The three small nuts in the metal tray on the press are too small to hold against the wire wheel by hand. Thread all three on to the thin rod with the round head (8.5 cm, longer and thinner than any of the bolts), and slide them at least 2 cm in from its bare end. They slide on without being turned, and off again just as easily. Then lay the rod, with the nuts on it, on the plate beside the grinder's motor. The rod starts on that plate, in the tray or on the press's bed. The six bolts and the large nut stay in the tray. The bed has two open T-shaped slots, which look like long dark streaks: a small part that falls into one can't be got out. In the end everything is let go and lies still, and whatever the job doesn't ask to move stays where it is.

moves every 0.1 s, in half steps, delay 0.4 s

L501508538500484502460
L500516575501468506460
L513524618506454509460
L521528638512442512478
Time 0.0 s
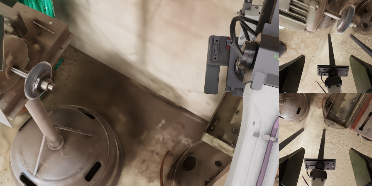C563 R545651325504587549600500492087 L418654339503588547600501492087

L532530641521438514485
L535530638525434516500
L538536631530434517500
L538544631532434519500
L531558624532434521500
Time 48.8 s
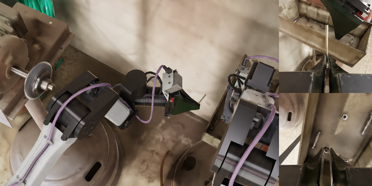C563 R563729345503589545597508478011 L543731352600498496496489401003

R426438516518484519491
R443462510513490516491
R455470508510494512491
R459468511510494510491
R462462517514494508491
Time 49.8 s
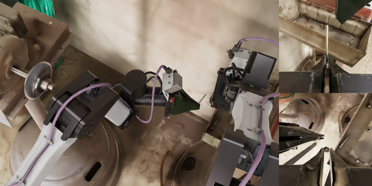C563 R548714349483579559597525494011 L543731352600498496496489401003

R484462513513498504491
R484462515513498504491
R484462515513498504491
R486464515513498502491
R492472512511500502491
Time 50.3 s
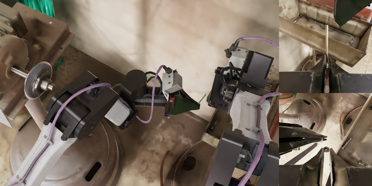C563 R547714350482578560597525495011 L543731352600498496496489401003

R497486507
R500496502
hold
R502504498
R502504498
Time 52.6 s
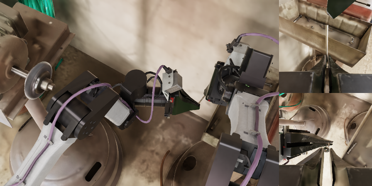C563 R545710353481573565595530494011 L543731352600498496496489401003

R502522498494500501491
R502518498494500501491
R502510500
R502504500
hold
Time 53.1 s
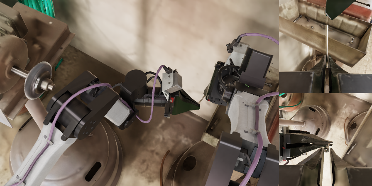C563 R545711353481574564595531493011 L543731352600498496496489401003

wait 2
R500502502498502502491
R501504504
R501506504
R501504504498504502491
R501502504
R501502504
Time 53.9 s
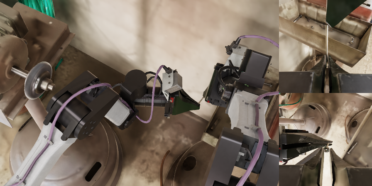C563 R545713353480575563595532492011 L543731352600498496496489401003

R501500506501506504491
R502500510501508506491
R502500512501510506491
R503496514503510506491
R503492514503508506491
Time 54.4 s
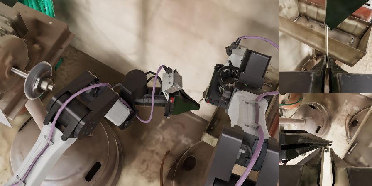C563 R545714353480575563594532492011 L543731352600499496496489401003

R503492514505508503491
R503492514505506503491
R503492514504504501491
R504496511
R502500510502504502491
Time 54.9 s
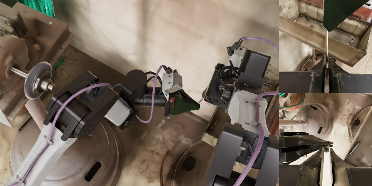C563 R545715354480575563593535488011 L543731353600499496496489401003

R501502506500502502491
R500504502498502502491
R500504502
R500502502
hold
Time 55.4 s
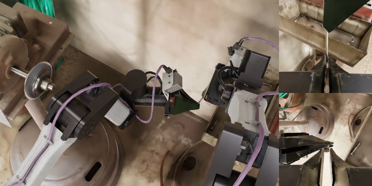C563 R545715354480575563592536486011 L543731353600499497497489401003

hold
hold
hold
hold
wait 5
R500502502486506490491
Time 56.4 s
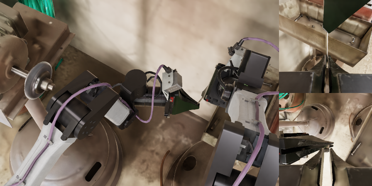C563 R544715354480575563592537486011 L542731353600499497497489401003

R500502502472512481491
R502502500463508484491
R505500495460504491491 L501500496
R508506488461500499491 L504500491
R505510485462498501491 L504502489
R503516483465494500491 L504502489
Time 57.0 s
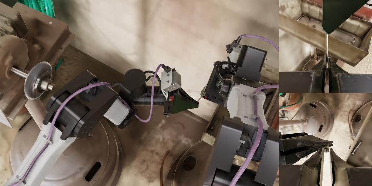C563 R543716356483582555593532481011 L542731354600499498498489401003

R501520484469492499491 L504502491
R499524484481494497491 L502502491
R497524486491494494491 L501502496
R499516492497494492491 L500504498
R499512494499494492491 L498504500
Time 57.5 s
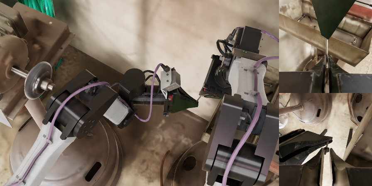C563 R543719355478591535591532474011 L542730354600498498498490401003

R499512494499494494491 L498504500
R499510494501496494491 L498504500
R499508496501496494491 L498504502
R499508496501496494491 L498504502
R499506496501496494491 L498504502
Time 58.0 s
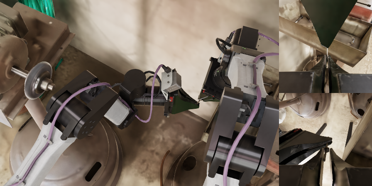C563 R543721354478593530591530473011 L542730353600498496496490401003

R500504498501496496491 L498504502
L498504502
L498504502
L498504502
L498504502
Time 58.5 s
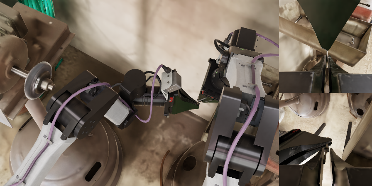C563 R542723354479593530592529474011 L542730353600498496496490401003

L498504502
L498504502
L498504502
L498504502
L499504504
L498504502
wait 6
R514472530500502500521
R526446562500502498521
R554450561501512494518
R572482529493520493500
R574522480481526497500
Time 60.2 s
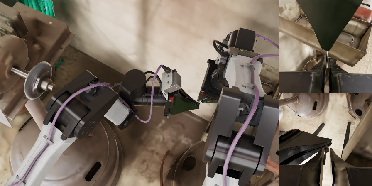C563 R543723354480593530593528475012 L542730353600498496496490401003

R583546466475532496500
R584548470478534492500
R575542476482532491500
R573550478482536489500
R573560478481538487500
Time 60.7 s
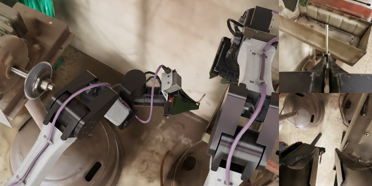C563 R556714364490592537592522469030 L542731353600499496496489401003

R560558485484534491500
R555566490486538488500
R550568493488540488500
R540562495490534492500
R526566487491528496500
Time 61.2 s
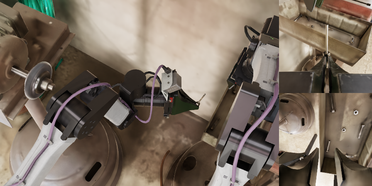C563 R569721360505596529587510451030 L542731353600499496496489401003

R515566483492524499500
R509568480492520501500
R505564483492516501500
R505560485492514501500
R505554485494514501500
